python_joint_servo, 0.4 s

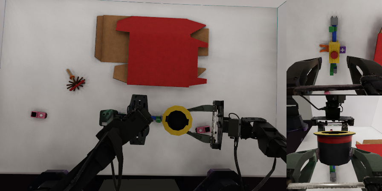R joints -18 16 52 -104 -86 19, 260 -161 181, 9 98 -15, 100 -9 0, 60. L joints -46 17 16 1 57 -135, 270 1 116, 1 0 -100, 100 -8 1, 57. Camera 298 -4 854, 7 -1 -100, -1 -100 1
right.servo_j([-0.321, 0.284, 0.911, -1.817, -1.500, 0.331])
right.gripper.move(0.060)
left.servo_j([-0.811, 0.293, 0.281, 0.019, 0.987, -2.363])
left.gripper.move(0.057)

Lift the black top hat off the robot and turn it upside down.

right.servo_j([-0.326, 0.281, 0.918, -1.818, -1.501, 0.330])
right.gripper.move(0.020)
left.servo_j([-0.817, 0.315, 0.273, 0.015, 0.982, -2.376])
left.gripper.move(0.056)
